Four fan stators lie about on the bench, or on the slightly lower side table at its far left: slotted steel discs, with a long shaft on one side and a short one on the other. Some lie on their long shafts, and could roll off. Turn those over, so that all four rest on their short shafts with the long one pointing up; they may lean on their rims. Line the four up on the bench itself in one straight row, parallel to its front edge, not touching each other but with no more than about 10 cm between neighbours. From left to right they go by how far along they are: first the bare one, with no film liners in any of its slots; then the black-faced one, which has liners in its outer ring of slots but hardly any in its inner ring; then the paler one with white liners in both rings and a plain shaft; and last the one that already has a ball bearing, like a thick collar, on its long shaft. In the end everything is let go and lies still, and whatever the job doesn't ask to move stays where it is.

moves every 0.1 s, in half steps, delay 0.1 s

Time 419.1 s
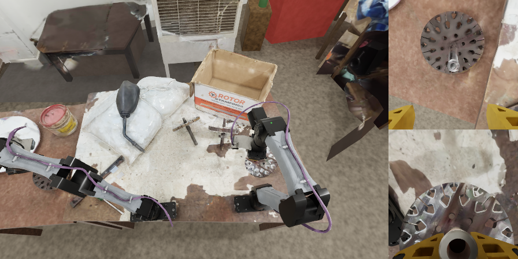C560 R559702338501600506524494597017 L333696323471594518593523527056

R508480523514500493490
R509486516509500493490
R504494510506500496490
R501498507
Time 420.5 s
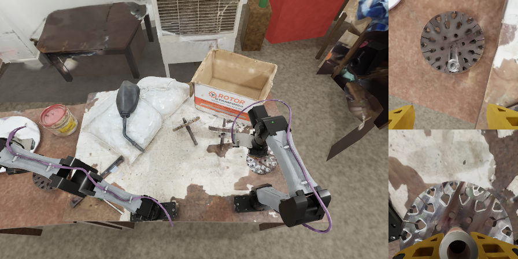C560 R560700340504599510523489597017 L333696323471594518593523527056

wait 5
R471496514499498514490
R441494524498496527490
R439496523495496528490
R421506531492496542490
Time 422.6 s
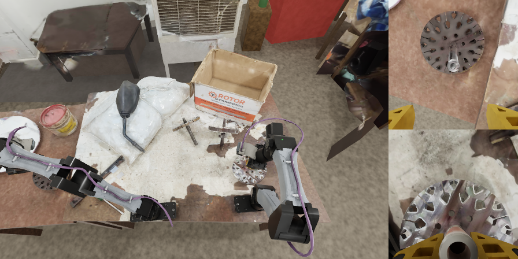C560 R554714335465592514532498595017 L333696323471594518593523527056

R439516497502490544490
R438518482493490534490
R438526473489490522490
R440534467484492507506
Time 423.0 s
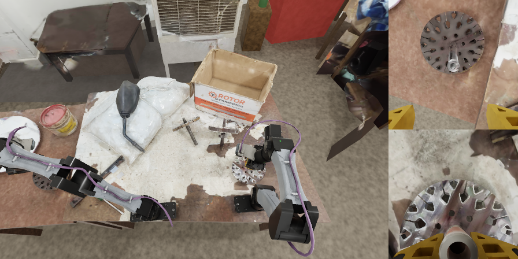C560 R554718334467593513528497596017 L333696323471594518593523527056

R445540461481496499500
R459520467483504504540
R476498473485508511540
R494466478486510514522
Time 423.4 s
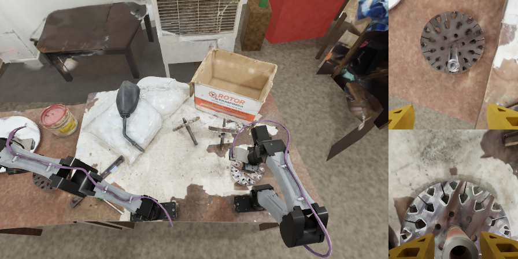C560 R551717334475596515523490597045 L333696323471594518593523527056

R504448474484506513500
R510440463480504512500
R511442457478498511500
R495482453473494513500
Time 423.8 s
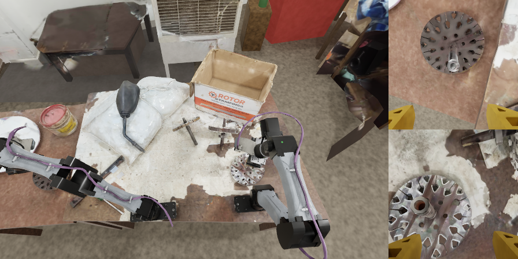C560 R557698339481593530530476592056 L333696323471594518593523527056

R481520451465490516500
R471550454462488519500
R468552461464490520500
R468548468470492522500
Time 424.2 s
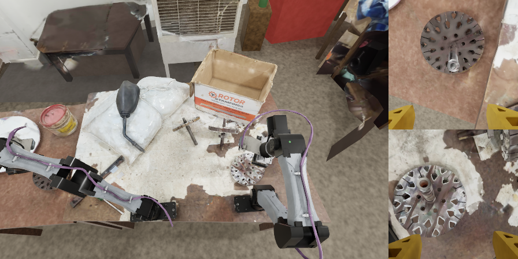C560 R558694336483594529529477593056 L333696323471594518593523527056

R468546472471494523500
R468546472471494523500
R465546473470494522500
R465546473470492522500
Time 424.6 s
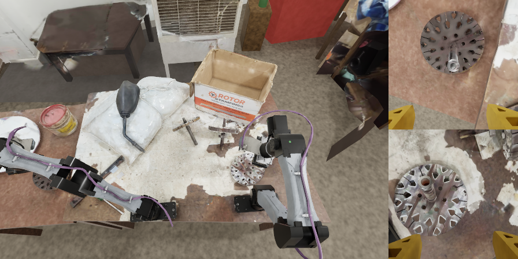C560 R559695336483594529529477593056 L333696323471594518593523527056

R465546473471492523500
R465546473471494523500
R465546473471492523500
R465546473471494523500
R465546473471494523500
R500500500500500500500
hold
R493506497
R480536490484496513500
R473550487476494516500
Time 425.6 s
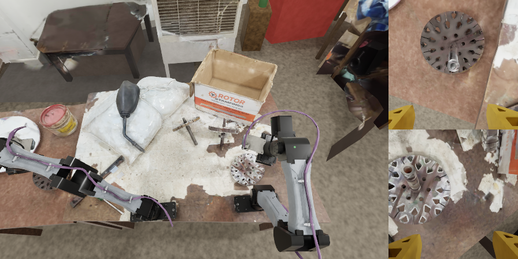C560 R563688337492591540529464589056 L333696323471594518593523527056

R468552489475492520500
R468552489475492520500
R466552489474492522500
R446550500469480513500
R427550510462466504500
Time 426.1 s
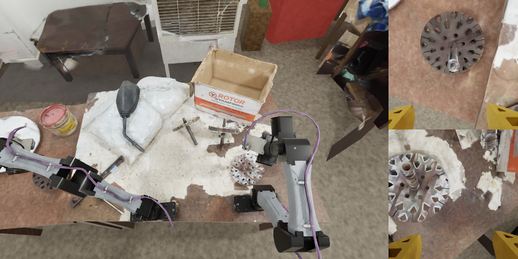C560 R563688337493591540528463589056 L333696323471594518593523527056

R413550519458458496500
R418554517456462491500
R429556511459464484500
R433554506462466481500
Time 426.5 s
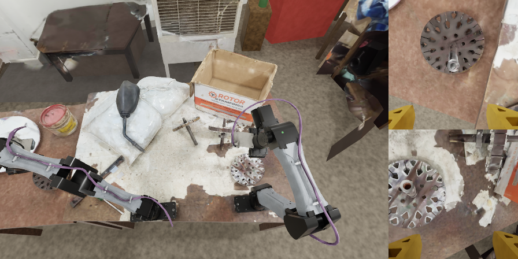C560 R553687343494595531504469595056 L333696323471594518593523527056

R437554501464464477500
R441556496464464473500
R447560494463464468500
R449562493464462466500
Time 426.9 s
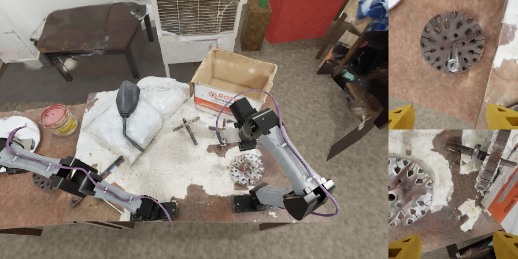C560 R544686350502595530482471594056 L333696323471594518593523527056

R454566492463460464500
R456568491464458460500
R459574490463458457500
R460578486464458455500
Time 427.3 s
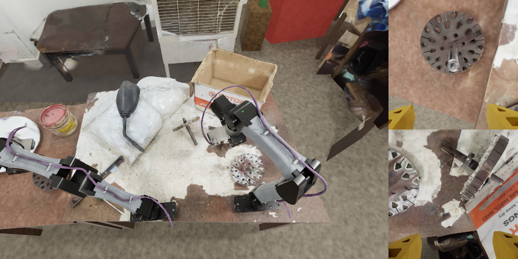C560 R535686356514594532458477588056 L333696323471594518593523527056

R465584486465458454500
R468590487465458452500
R471594486464458449500
R472598489464458449500
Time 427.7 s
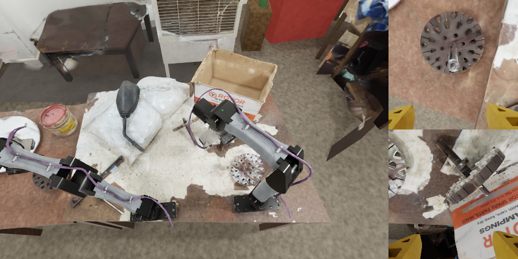C560 R529689359524590535440485579056 L333696323471594518593523527056

R477600489464460449500
R483600484465466454500
R487596484467472459500
R490592481468476466500
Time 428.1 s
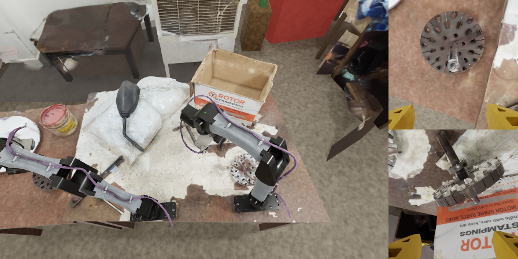C560 R524694362535585539426500567056 L333696323471594518593523527056

R493588480469480470500
R496588477468484472500
R498590473466486471500
R498592471466486471500
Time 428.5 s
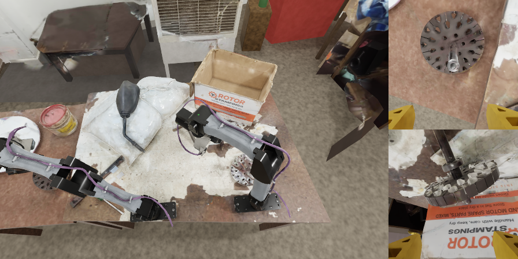C560 R521696364539581544420506560056 L333696323471594518593523527056

R498592471466486471500
R503590471465488473500
R506586468467492476500
R511584466465496480500
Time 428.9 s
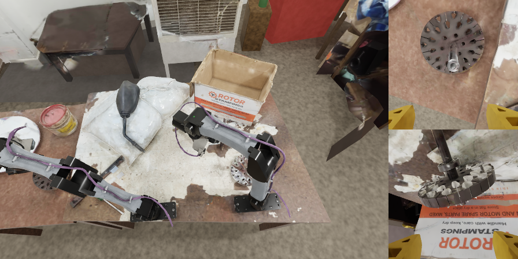C560 R520697365541579546418510556056 L333696323471594518593523527056

R512580464464496481500
R512582464464498481500
R513582462464498481500
R513582462464498481500
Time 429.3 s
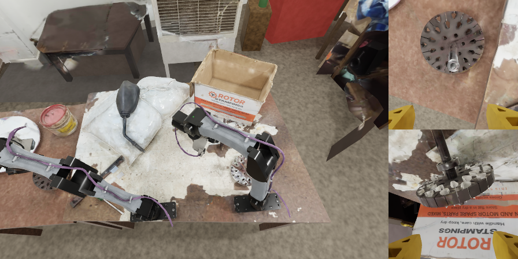C560 R519698366541579546417510555056 L333696323471594518593523527056

R513580462466498482500
R513582462466498482500
R513582462464500481500
R515582463464500481500
R516582461464500481500
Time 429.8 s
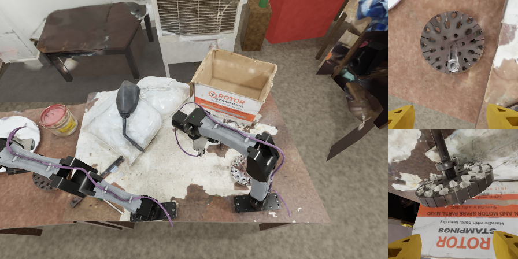C560 R519698366541579547417510555056 L333696323471594518593523527056

R516580461464498481500
R516580461464500481500
R500500500500500500500
hold
R502510494
R511542478483500493500
R511564472475500488500
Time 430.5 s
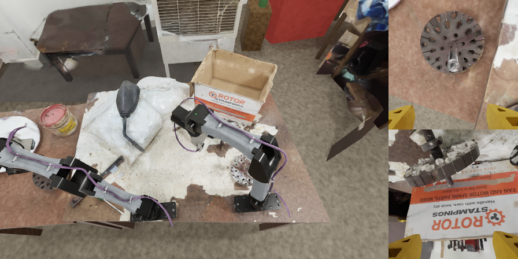C560 R518689370537575555417500556056 L333696323471594518593523527056

R511566472475500488500
R511566472475500488500
R512588459464498483500
R516628438445498476500
R519646426436498472500
R515636429439498474500
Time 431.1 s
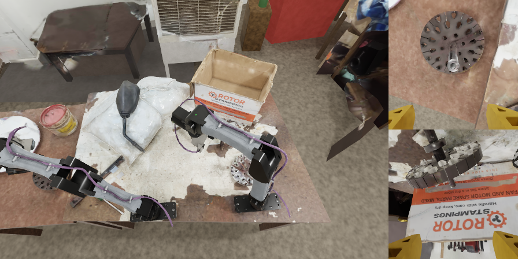C560 R518692369538576553417503556056 L333696323471594518593523527056

R515612439448498479500
R518588445457498483500
R518578449459500484500
R519576452461500484500
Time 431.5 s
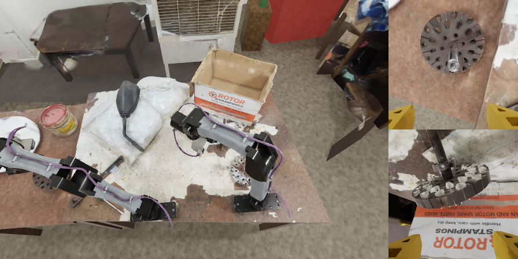C560 R518698366540578547417510554056 L333696323471594518593523527056

R517574451461500484500
R519574452461500484500
R519574452461500484500
R518574454462500483500
R518574454464500483500
R518574454464500483500
R518574454464500483500
R518574454464500483500
R518574454464500483500
R518568455465500486500
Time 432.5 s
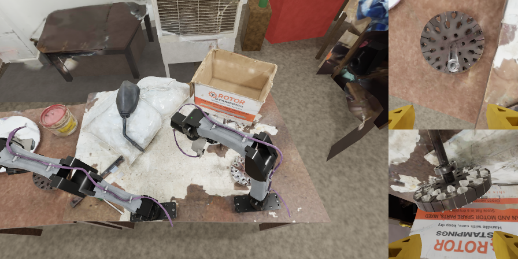C560 R518702365542579544417514554056 L333696323471594518593523527056

R515550463471500491500
R508526473480500496500
R506514481486500499500
R507512481488500497500
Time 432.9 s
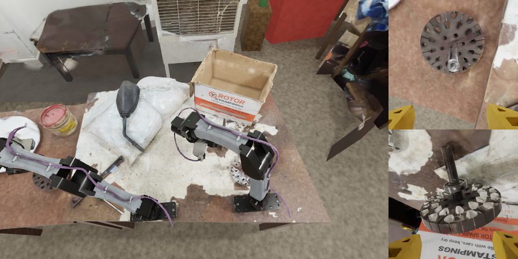C560 R519706362545581538417521552056 L333696323471594518593523527056

R507512483488500497500
R507512483488500497500
R507512483488500497500
R507512483488500497500
R507512483488500497500
R506512485490500498500
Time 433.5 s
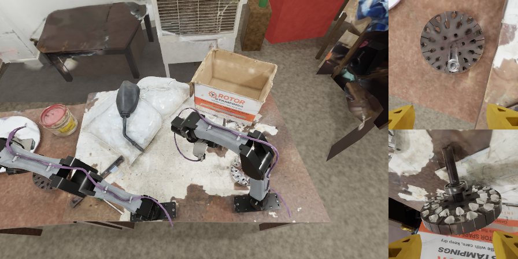C560 R519706362545581537417522552056 L333696323471594518593523527056

R505510487493502497500
R503506493
R501504496
hold
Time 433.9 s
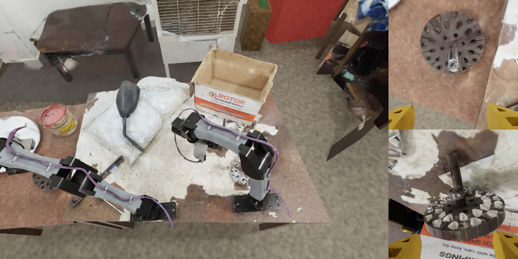C560 R520707360546582534418525551056 L333696323471594518593523527056

hold
hold
R510528506501500503500
R521556513
R522562520
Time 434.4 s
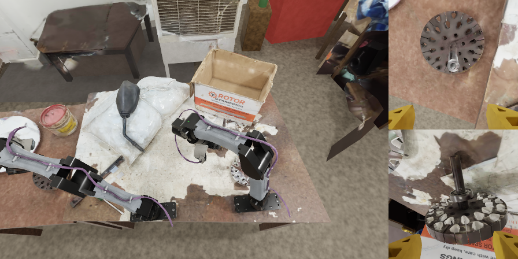C560 R522710359548582533418528550056 L333696323471594518593523527056

R515560534508498512500
R510560545512498518500
R509554542513498516500
R509550547515496517500
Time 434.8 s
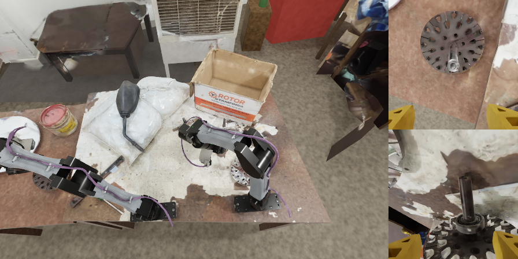C560 R528723360550581530419532549056 L333696323471594518593523527056

R506546550517496517500
R509546549517496516500
R500526543518498514500
R496518543517498511500
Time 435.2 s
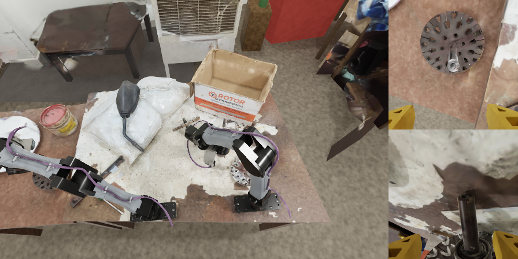C560 R532732362548583530418530548056 L333696323471594518593523527056

R498514542514500508500
R508518540510502506500
R512522535509502504500
R510520530508502501500
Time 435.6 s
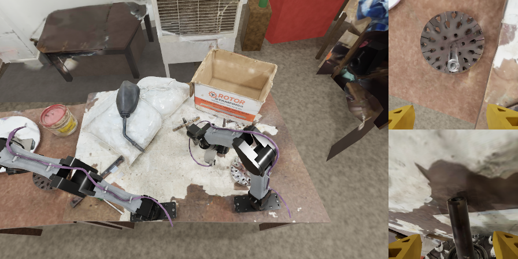C560 R532735365545583532417526549056 L333696323471594518593523527056

R506518528508502501500
R506516528508502501500
R508514529508502501500
R509514527508502501500
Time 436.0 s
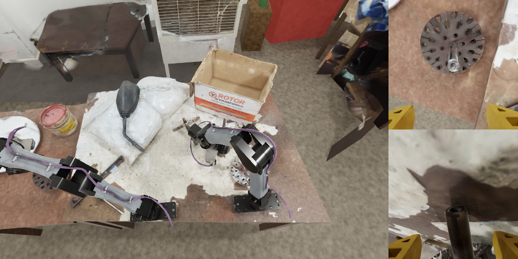C560 R533738367546583531417527549056 L333696323471594518593523527056

R507510524510502502500
R504504521510500502500
R503500520510500502500
R502498522510500502500
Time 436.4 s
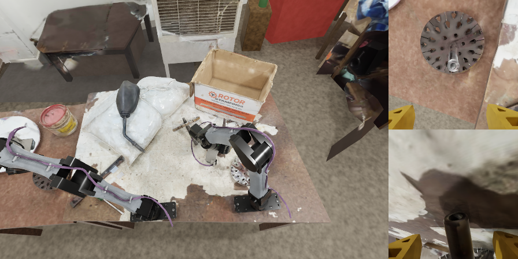C560 R534740367546583531417527549056 L333696323471594518593523527056

R502498522510502502500
R503498520510502502500
R503498520510502502500
R503498520510502502500
R503498520510502502500
R503498520510502502500
R503498520508502501500
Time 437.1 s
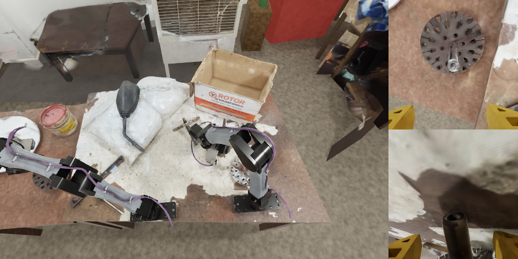C560 R534740367546583531417527549056 L333696323471594518593523527056

R504496517508502501500
R504496512506500500500
R503496510
R503496510
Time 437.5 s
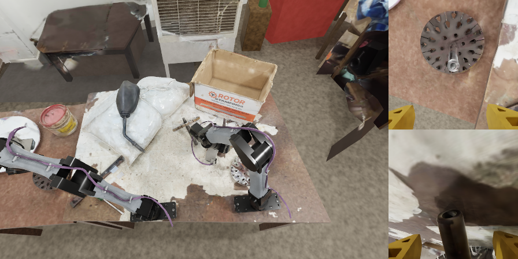C560 R534740369545583532417525550056 L333696323471594518593523527056

R503496510
R503496510
R503496508
R503496508
